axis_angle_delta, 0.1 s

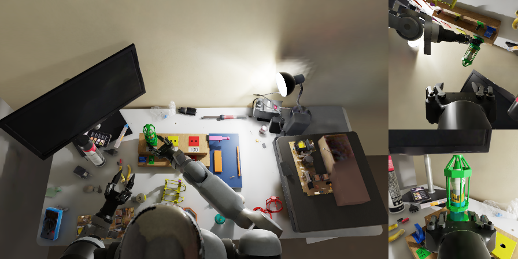R 544 123 71, 68 67 -30, 70 -72 0, 51. L 328 191 222, 91 -41 7, 39 79 -47, 72. Camera -20 -39 1305, 44 -3 -90, -2 -100 2

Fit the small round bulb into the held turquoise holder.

right position: -0.1 -0.1 -0.1; gripper: 5.3
left rotation: 0.73 -0.51 -0.46 0.1; gripper: 7.1
